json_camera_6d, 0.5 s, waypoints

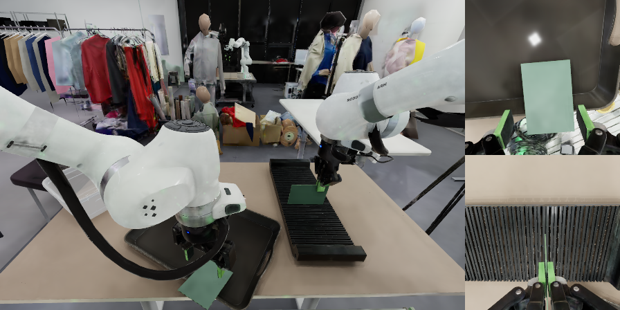R 278 102 658, -4 86 51, 5 51 -86, 2. L -62 255 482, 2 87 49, 89 21 -41, 84. Camera 533, 2 -87 -49
{"right": {"position": [0.278, 0.102, 0.658], "rotation": [0.998, 0.014, 0.061, 0.045, 0.512, -0.858], "gripper": 0.002}, "left": {"position": [-0.062, 0.255, 0.482], "rotation": [0.460, -0.439, 0.771, 0.888, 0.211, -0.409], "gripper": 0.084}}

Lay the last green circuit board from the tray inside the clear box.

{"right": {"position": [0.292, 0.103, 0.664], "rotation": [1.000, 0.014, 0.020, 0.010, 0.497, -0.868], "gripper": 0.000}, "left": {"position": [-0.059, 0.265, 0.476], "rotation": [0.472, -0.429, 0.770, 0.881, 0.245, -0.404], "gripper": 0.084}}
